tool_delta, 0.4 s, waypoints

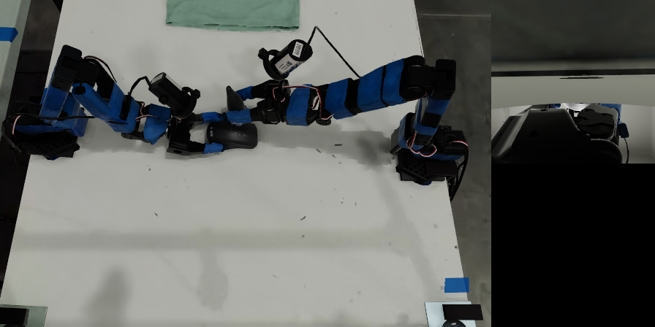R -2 585 319, -92 35 20, 26 12 96, 35. L -32 638 278, 94 32 -9, 10 -2 99, 49. Camera 657, 2 94 34, 100 -3 0

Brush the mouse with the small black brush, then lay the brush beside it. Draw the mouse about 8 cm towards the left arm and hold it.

R470515506496505521484 L499503500499500500485
